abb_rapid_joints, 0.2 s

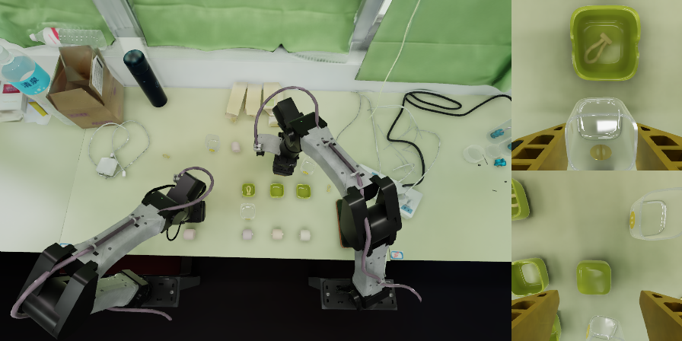R joints 26 123 100 -59 -9 -55, 392 -91 79, 6 21 -98, 99 -15 3, 66. L joints -31 87 43 -36 -6 -30, 235 189 30, 20 1 -98, 0 -100 -1, 46. Camera 70 -26 903, 32 1 -95, 1 -100 -1
T_ROB_R: MoveAbsJ [25.6,123.1,100.3,-59.0,-9.0,-55.2], vmax, fine, tool0;
T_ROB_R: g_MoveTo 66.0;
T_ROB_L: MoveAbsJ [-31.3,87.2,42.6,-36.0,-6.0,-30.4], vmax, fine, tool0;
T_ROB_L: g_MoveTo 45.9;

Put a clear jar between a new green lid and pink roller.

T_ROB_R: MoveAbsJ [25.2,123.9,98.5,-58.6,-9.2,-55.1], vmax, fine, tool0;
T_ROB_R: g_MoveTo 65.9;
T_ROB_L: MoveAbsJ [-31.0,86.7,42.6,-36.0,-5.1,-30.4], vmax, fine, tool0;
T_ROB_L: g_MoveTo 34.3;
